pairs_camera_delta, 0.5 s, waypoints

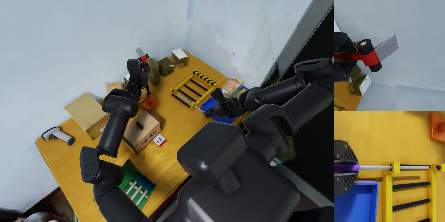R 246 14 1135, -40 17 90, 68 -61 41, 22. L -120 -240 978, 6 -62 78, 100 5 -4, 14. Camera 1002, 0 -56 -83

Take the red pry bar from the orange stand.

R: position x=+38 y=+31 z=-17 rotation rx=-0.6 ry=+0.6 rz=+0.0 grip=-22 | L: position x=+3 y=-12 z=-54 rotation rx=+3.5 ry=+3.0 rz=+3.1 grip=-14
